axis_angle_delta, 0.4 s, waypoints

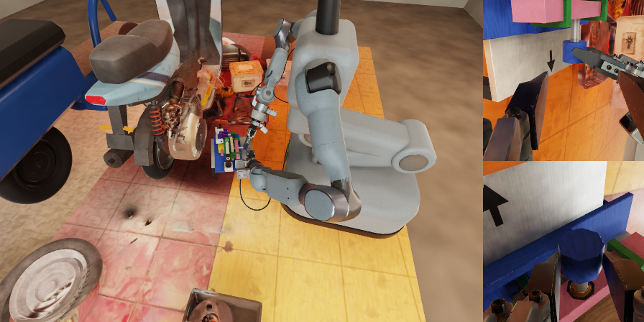R 270 -23 160, 22 63 -74, -27 77 57, 30. L 238 76 211, 38 -80 -47, 16 -44 88, 48. Camera 63 880 1126, 16 -63 -76, -97 -25 0

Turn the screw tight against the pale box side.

right position: 0.1 -0.2 -0.1; rotation: 0.95 0.30 0.04 9.3; gripper: 0.0
left position: 0.0 0.0 0.0; rotation: 0.98 0.02 0.18 0.1; gripper: 4.9
